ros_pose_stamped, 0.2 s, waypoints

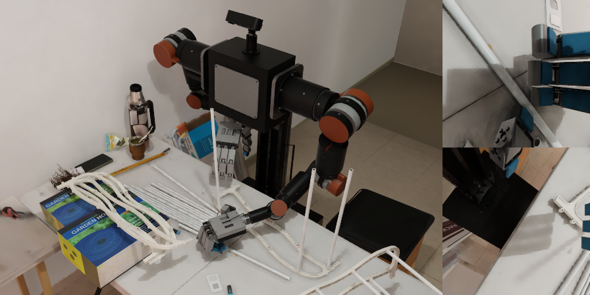R 43 -25 97, -23 -8 -97, -97 8 22, 142, tips -102 -34 149, -165 -202 126, -134 -218 125, -105 -236 124. L 446 206 14, 2 5 -100, 100 4 2, 0, tips -98 74 129, -84 91 118, -49 89 93, -24 103 82. Camera 1417 1106 1380, -62 -55 -56, -67 75 0
right_pose: {position: {x: 0.0426, y: -0.0252, z: 0.0970}, orientation: {x: 0.677, y: -0.725, z: -0.049, w: 0.112}}
right_gripper: {position: 0.1416}
right_thumb: {thumb_x: -0.1017, thumb_y: -0.0341, thumb_z: 0.1493}
right_index: {index_x: -0.1654, index_y: -0.2024, index_z: 0.1255}
right_middle: {middle_x: -0.1344, middle_y: -0.2185, middle_z: 0.1252}
right_ring: {ring_x: -0.1046, ring_y: -0.2357, ring_z: 0.1235}
left_pose: {position: {x: 0.4457, y: 0.2063, z: 0.0137}, orientation: {x: -0.691, y: -0.722, z: -0.025, w: 0.009}}
left_gripper: {position: 0.0000}
left_thumb: {thumb_x: -0.0982, thumb_y: 0.0745, thumb_z: 0.1293}
left_index: {index_x: -0.0839, index_y: 0.0906, index_z: 0.1176}
left_middle: {middle_x: -0.0493, middle_y: 0.0891, middle_z: 0.0928}
left_ring: {ring_x: -0.0245, ring_y: 0.1033, ring_z: 0.0825}

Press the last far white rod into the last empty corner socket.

right_pose: {position: {x: 0.0425, y: -0.0252, z: 0.0972}, orientation: {x: 0.677, y: -0.725, z: -0.049, w: 0.112}}
right_gripper: {position: 0.1418}
right_thumb: {thumb_x: -0.1018, thumb_y: -0.0345, thumb_z: 0.1492}
right_index: {index_x: -0.1658, index_y: -0.2030, index_z: 0.1251}
right_middle: {middle_x: -0.1348, middle_y: -0.2191, middle_z: 0.1247}
right_ring: {ring_x: -0.1047, ring_y: -0.2359, ring_z: 0.1234}
left_pose: {position: {x: 0.4458, y: 0.2066, z: 0.0136}, orientation: {x: -0.691, y: -0.722, z: -0.024, w: 0.009}}
left_middle: {middle_x: -0.0480, middle_y: 0.0866, middle_z: 0.0879}
left_ring: {ring_x: -0.0236, ring_y: 0.1014, ring_z: 0.0773}
